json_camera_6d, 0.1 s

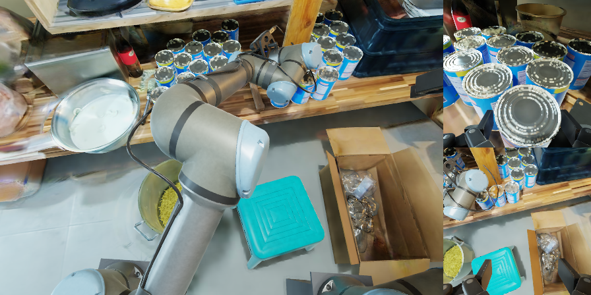R 386 -96 420, 6 0 100, 100 5 -6, 87. L 67 -325 917, -64 -21 74, 62 -71 34, 87. Camera 763, -4 -45 -89
{"right": {"position": [0.386, -0.096, 0.420], "rotation": [0.053, -0.999, -0.006, 0.997, 0.054, -0.057], "gripper": 0.087}, "left": {"position": [0.067, -0.325, 0.917], "rotation": [-0.457, -0.670, -0.584, 0.616, -0.713, 0.336], "gripper": 0.087}}

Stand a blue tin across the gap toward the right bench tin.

{"right": {"position": [0.386, -0.096, 0.420], "rotation": [0.053, -0.999, -0.006, 0.997, 0.054, -0.057], "gripper": 0.087}, "left": {"position": [0.065, -0.325, 0.920], "rotation": [-0.457, -0.671, -0.584, 0.616, -0.713, 0.336], "gripper": 0.053}}
